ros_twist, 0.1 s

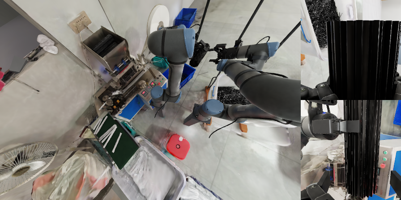R 389 -106 1003, 23 86 -44, -12 -43 -90, 88. L 475 -67 947, -24 -87 -44, -11 -43 90, 70. Camera -305 32 1575, 30 29 -91, 36 -92 -18

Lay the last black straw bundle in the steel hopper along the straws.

right_twist: {linear: {x: 0.000, y: 0.000, z: 0.000}, angular: {x: 0.00, y: 0.00, z: 0.00}}
right_gripper: {position: 0.087}
left_twist: {linear: {x: -0.051, y: 0.118, z: 0.077}, angular: {x: 0.25, y: -0.05, z: -0.01}}
left_gripper: {position: 0.030}
